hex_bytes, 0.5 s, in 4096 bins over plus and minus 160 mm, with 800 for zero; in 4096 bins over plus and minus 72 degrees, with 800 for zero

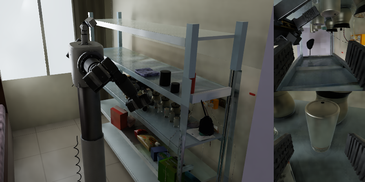R 142 842 1989, 67 45 59, 66 0 -75, 58. L 117 758 2074, 50 31 -81, 86 -2 51, 58. Camera 904, 0 34 94, 100 0 0

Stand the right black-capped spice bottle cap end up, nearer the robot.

82D7C179483B8127EE4637F67FA7C0800800800458
